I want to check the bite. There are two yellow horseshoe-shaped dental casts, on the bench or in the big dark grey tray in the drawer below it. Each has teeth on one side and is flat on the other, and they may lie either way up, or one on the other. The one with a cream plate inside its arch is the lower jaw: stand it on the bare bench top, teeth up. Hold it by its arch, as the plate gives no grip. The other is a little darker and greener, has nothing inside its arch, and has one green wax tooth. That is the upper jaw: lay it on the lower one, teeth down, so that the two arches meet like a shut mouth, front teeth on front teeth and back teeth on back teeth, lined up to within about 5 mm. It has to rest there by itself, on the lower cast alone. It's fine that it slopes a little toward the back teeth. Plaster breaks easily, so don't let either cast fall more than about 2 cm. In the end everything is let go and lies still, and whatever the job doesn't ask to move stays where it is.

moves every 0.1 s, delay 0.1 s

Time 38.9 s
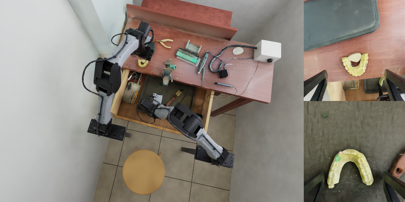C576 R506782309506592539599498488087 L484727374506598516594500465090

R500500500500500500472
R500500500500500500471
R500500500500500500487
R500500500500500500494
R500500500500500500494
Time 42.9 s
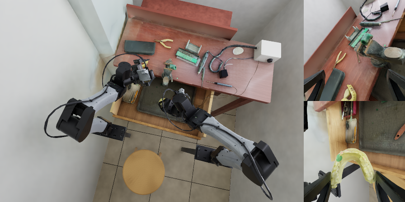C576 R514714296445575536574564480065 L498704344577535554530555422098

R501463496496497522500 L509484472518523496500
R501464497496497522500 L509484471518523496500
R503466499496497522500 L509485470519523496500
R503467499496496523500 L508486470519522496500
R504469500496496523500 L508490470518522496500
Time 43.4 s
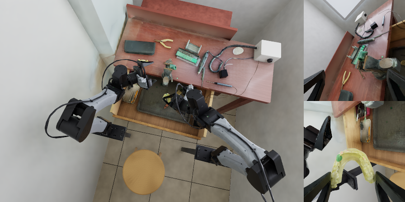C576 R517704299430560538556580476065 L502697336590518540516572432098

R503470500496495522500 L507492470517522497500
R504472500495495522500 L507496470515522498500
R505472501496495522500 L506495471516522497500
R506475502495495522500 L506494471517522497500
R506478503495494521500 L506496471516521497500
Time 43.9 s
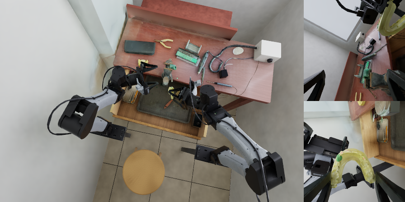C576 R522695305418541540533591475065 L506691328598504520507586449098

R506482504493494520500 L506494471517521497500
R506485504492494520500 L507494471517521497500
R504488501493493517500 L512495476513518498500
R502492497492493513500 L516495483509513499500
R500494494493493509500 L518494488507510499500
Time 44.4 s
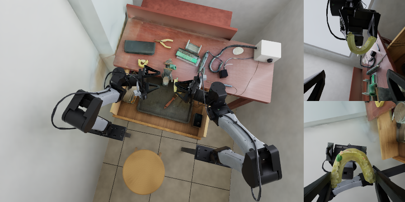C576 R526689312411521540511596475065 L509689321600498500502594465098

R499493494495494507500 L515494492506507499500
R499493495497495506500 L512496495505505499500
R500494495497496506500 L511497495504504499500
R501495496497496505500 L511497496503503499500
R500496496497496505500 L511496497504503499500
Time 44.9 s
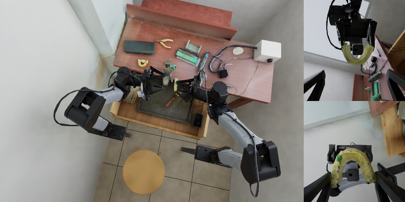C576 R527688313409516538505596472065 L514689318600498493500595469098

R500495497498496505500 L511495498504503499500
R499495495498496504500 L508496499504502499500
R499497494498496503500 L505497500
R499496494498495502500 L503498500
R499496494499495502500 L503497500
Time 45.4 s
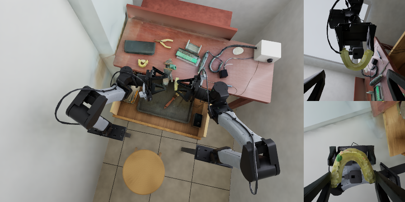C576 R528687314408513538501596471065 L516688318599497490500596471098

R498496494499496502500 L503497500
R498496495499497501500 L503497500
R499496497 L502498500
R499496498
R499496499
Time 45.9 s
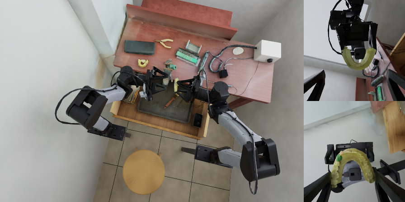C576 R527687312407513535501595469065 L517687318599497490500596473098

R500496500
R500496500
R500496500
R500495501
R500495501
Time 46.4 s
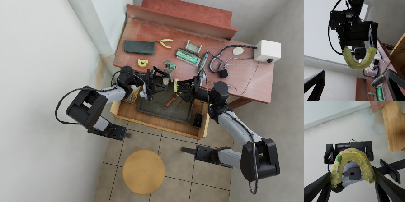C576 R527687312407513534501595468065 L517687318599497490500596473098

R500496501
R500496501
R500497501
R500498501
R500498501
R500498501
R500498502
hold
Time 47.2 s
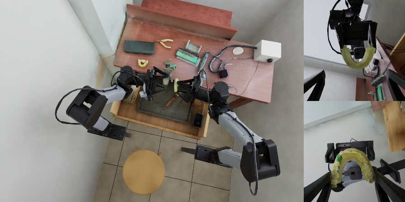C576 R527687312407512535501595469065 L517687318599497490500596473098

hold
hold
hold
L507501501
L513502502500501500500
L517503504
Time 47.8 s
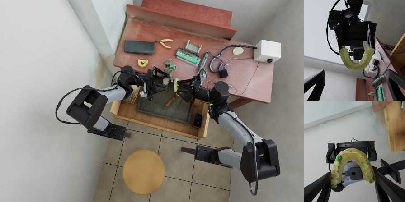C576 R527686312407512535501595469065 L518688317599497489500596473098

L518503506500500501500
L517501506
L515500505
L512500504
L507501504
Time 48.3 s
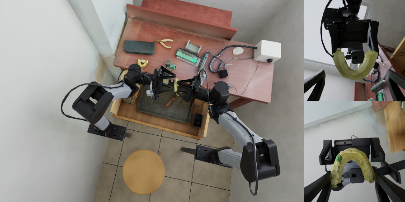C576 R527686312407512535501595469065 L526688318599498486498596472098

L506500504
L507500503
L509500502
L509501503
L507500504
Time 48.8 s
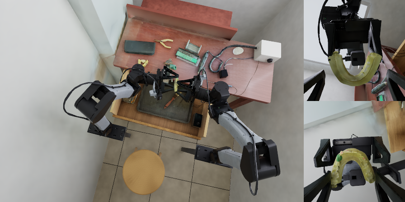C576 R527686312407512535501595469065 L529689318599498486498596473098

L504500503
L501500503
L500500502
L500500502
L500500502
hold
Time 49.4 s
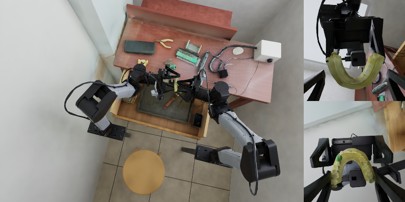C576 R527686312407512535501595469065 L530689319599498487498596473098

hold
hold
hold
hold
L500501500500501500460
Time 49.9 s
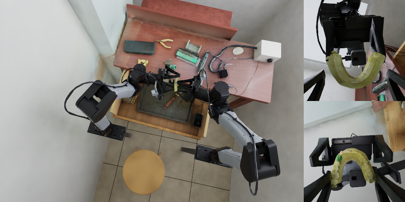C576 R527686312407512535501595469065 L530689319599498488498596473098

L500501500500501500460
L500500500500501500477
L500499500500501500495
L499500500
hold
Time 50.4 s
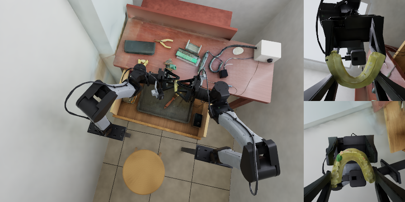C576 R527686312407512535501595469065 L530689319599498488498596473057

hold
L500500499500500500507
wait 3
R500500500500500500534 L500500499500500500490
R500500500500500500534
R500501500500500500518
hold
hold
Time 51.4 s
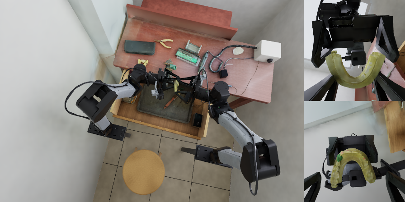C576 R527686312407512535501595469097 L530689319599498488498596473057

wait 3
R501500499 L493501502498498501490
L486502505496496502490
R502500499 L482505508491491503504
R503500499 L479503513487486504500
R503500500 L481502516484483504490
R503500499 L483502519483481504490
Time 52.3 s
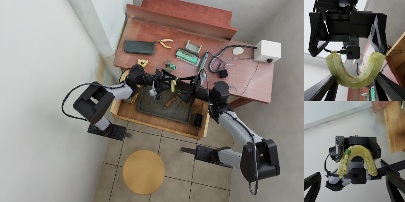C576 R528686313407512535501595469097 L526692321600503495495593463057

R503500498 L483503521483479505490
R503500498 L482504521482479505490
R503500498 L482502522483478504490
R503500497 L482503522483478504504
R503500497 L481505522483478504500
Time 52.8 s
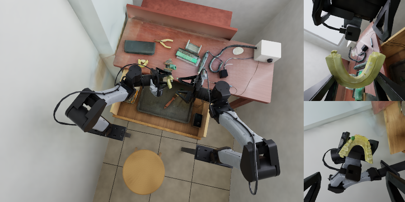C576 R528686313407512536501595470097 L522696326598514515497581442057

R503500496 L481504522484478504490
R503501496 L481504522484478504490
R503501496 L481502522484478504490
R503501496 L481499524485478503504
R503501496 L483493526487478502500
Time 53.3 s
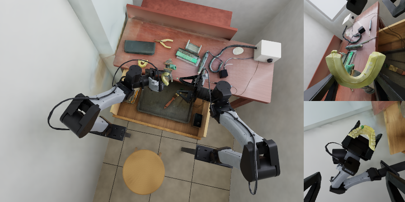C576 R529686314407512536501595470097 L515703332589532533505564423057

R503501496 L484489527488478502490
R503501495 L484488526488478502490
R504501495 L484488526488478501490
R504501495 L484489526488478501504
R504501495 L484489526488478501500
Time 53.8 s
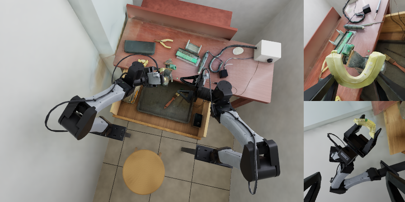C576 R531686314408512536501596470097 L510707338575550543519547414057

R504500495 L484491526488478502490
R504500495 L484493526488478502490
R504500494 L484498526487478503490
R504500494 L484501526486478503504
R504500494 L484501525486478503500
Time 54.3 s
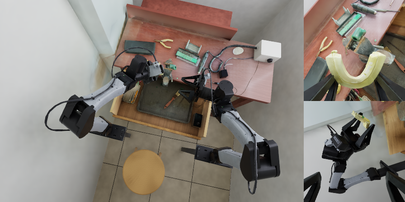C576 R532686314408512536501595470097 L504708344559566548537531412057

R505500494 L485500525486478503490
R505500494 L485500525487479503490
R505499494 L485501525487479504490
R504499493 L484502524487478504504
R504499493 L485502524487478504500
